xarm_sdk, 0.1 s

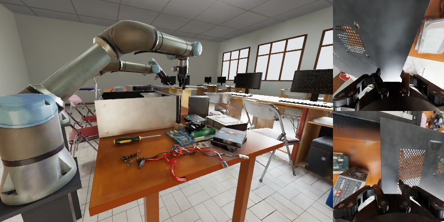R 839 22 209, 21 24 -95, 26 92 29, 57. L 972 335 207, 50 -39 -77, 25 92 -30, 64. Camera 82 -757 271, 59 77 -24, 79 -61 0
right.set_servo_cartesian([838.8, 21.7, 209.2, 163.1, 7.6, 161.8])
right.set_gripper_position(551)
left.set_servo_cartesian([971.5, 335.4, 207.0, -158.6, 33.8, 177.3])
left.set_gripper_position(623)

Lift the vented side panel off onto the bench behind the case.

right.set_servo_cartesian([849.2, 31.6, 162.6, 162.7, 7.8, 162.0])
right.set_gripper_position(544)
left.set_servo_cartesian([982.5, 334.3, 157.5, -158.4, 33.8, 177.0])
left.set_gripper_position(619)
